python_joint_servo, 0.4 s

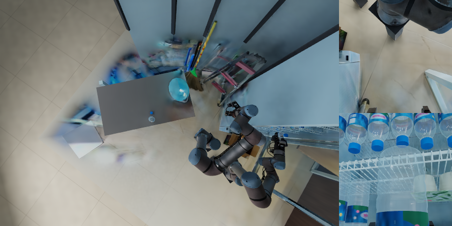R joints 75 -99 139 -188 -50 -20, 525 -38 210, 80 44 -40, -48 88 1, 53. L joints 106 -118 90 -61 -90 -26, 197 404 363, 1 0 -100, -68 73 -1, 50. Camera -272 614 1488, 6 9 -99, 82 -58 0
right.servo_j([1.310, -1.727, 2.426, -3.284, -0.881, -0.354])
right.gripper.move(0.053)
left.servo_j([1.853, -2.064, 1.563, -1.068, -1.576, -0.461])
left.gripper.move(0.050)

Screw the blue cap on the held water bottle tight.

right.servo_j([1.204, -1.647, 2.410, -3.335, -0.753, -0.423])
right.gripper.move(0.013)
left.gripper.move(0.051)
